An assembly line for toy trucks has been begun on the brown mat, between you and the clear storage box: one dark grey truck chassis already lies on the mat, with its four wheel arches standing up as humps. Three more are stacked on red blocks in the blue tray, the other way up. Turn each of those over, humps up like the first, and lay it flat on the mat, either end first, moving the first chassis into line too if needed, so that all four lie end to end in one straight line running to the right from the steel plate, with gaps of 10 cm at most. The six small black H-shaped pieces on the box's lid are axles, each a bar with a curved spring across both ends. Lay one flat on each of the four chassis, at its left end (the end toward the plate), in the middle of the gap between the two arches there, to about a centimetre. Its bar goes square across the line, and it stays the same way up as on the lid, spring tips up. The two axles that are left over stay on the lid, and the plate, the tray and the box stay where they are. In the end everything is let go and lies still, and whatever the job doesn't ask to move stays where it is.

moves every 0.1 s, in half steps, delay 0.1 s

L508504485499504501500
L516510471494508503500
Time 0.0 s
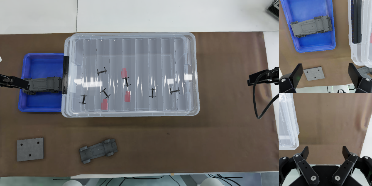C581 R600630279501600497600499503087e603580164 L385640278494600495599505486087e398580162

L532520438490516508500
L546528404485524513500
L560536365481534518500
L569538338478540521500
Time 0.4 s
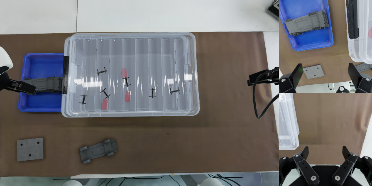C581 R600630279501600497600499503087e603580164 L392644271491599489597506477087e400579158

L571540324477544522500
L568542318479544524500
L565544318479546524500
L561546320479546524500
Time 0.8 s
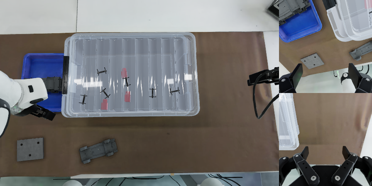C581 R600630279501600497600499503087e603580164 L406651248479595479589510456087e403577144

L559550327479546524500
L561554334479546524500
L568560348479546524500
L575566360477548525500
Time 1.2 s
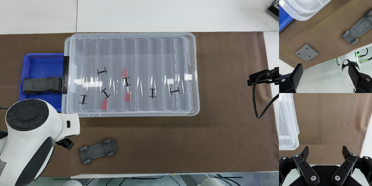C581 R600630279501600497600499503087e603580164 L419659224464590473576511437087e405577133

L586576381479546524500
L596584398477546522500
L607592424477542522500
L619602446476538521500
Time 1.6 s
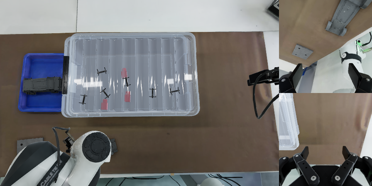C581 R600630279501600497600499503087e603580164 L434671207448582475556511418087e407578133

L629614474475532518500
L637620498475530518500
L634614522480526517500
L632610536481524515500
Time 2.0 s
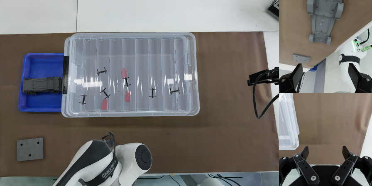C581 R600630279501600497600499503087e603580164 L452686201437574477540506408087e415580149

L617596538484518512500
L601580535486516512500
L573554526492512512500
L555532520495508512500
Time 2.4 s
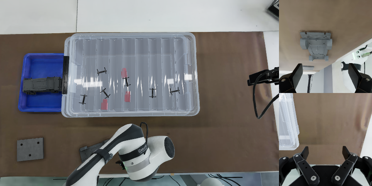C581 R600630279501600497600499503087e603580164 L468702205432569477530498405087e425588172

L535510515500506508500
L520496513502504507500
L509490511503502506500
L503490511504502504500
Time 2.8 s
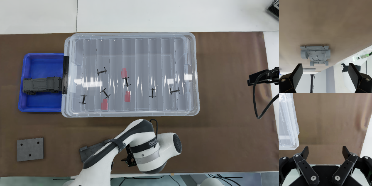C581 R600630279501600497600499503087e603580164 L471704206431568477529497404087e429592178

L502492510504502504500
L500494508503502506500
L500494506503502506500
L503498503
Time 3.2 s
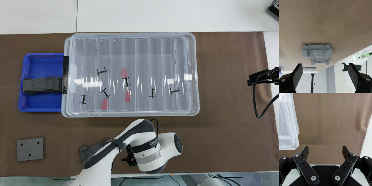C581 R600630279501600497600499503087e603580164 L471702207429567478528498404087e429592178

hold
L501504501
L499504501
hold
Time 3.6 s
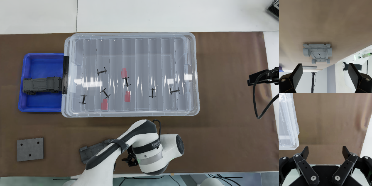C581 R600630279501600497600499503087e603580164 L471702207429567479528500404087e430593178

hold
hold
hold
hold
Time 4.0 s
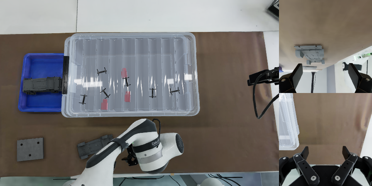C581 R600630279501600497600499503087e603580164 L471703207429567478528499404087e430593178

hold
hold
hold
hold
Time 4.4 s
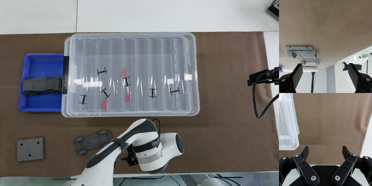C581 R600630279501600497600499503087e603580164 L471703207429567478528499404087e429592178

L486500504503500494500
L472502507504500490500
L437506516506500478500
L406508523510500468500
L368506526512502457500
L342502522515500451500
